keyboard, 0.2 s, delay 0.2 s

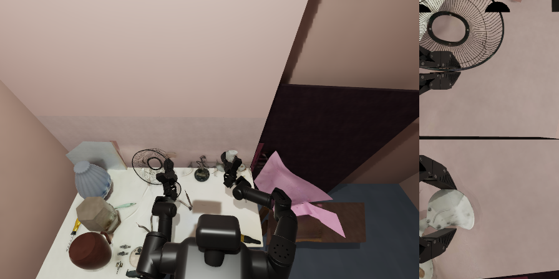R 167 1092 782, 4 28 96, 92 35 -14, 80. L -263 1047 695, -24 12 96, 91 -32 26, 7. Camera 1256, 1 76 65, 100 -2 0

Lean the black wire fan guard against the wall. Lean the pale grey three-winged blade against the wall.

R> x41 L> a1 x7
